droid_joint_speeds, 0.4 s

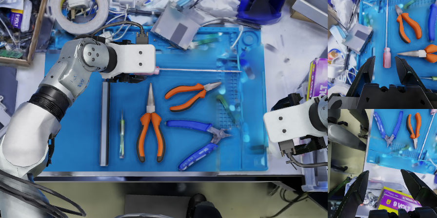R joints -70 -86 60 7 25 -7 83, 254 -221 112, -8 32 -94, 97 24 -1, 67. L joints -90 37 -90 47 -46 2 -52, 384 39 48, 16 -58 -80, -98 -2 -19, 43. Camera 141 5 847, 19 -1 -98, 4 -100 2

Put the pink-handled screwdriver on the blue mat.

[0.00, 0.00, 0.00, 0.00, 0.00, 0.00, 0.00, 0.17, 0.07, -0.08, 0.00, 0.14, 0.02, -0.09, 0.01, 0.49]
